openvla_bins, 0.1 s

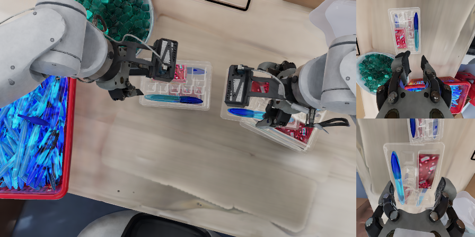R 165 -39 823, -34 9 94, 16 -98 15, 106. L -78 -68 823, 39 19 90, -10 98 -17, 24. Camera 926, 0 -16 -99

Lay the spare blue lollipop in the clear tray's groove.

110 122 129 127 127 124 219 110 124 124 129 131 129 50
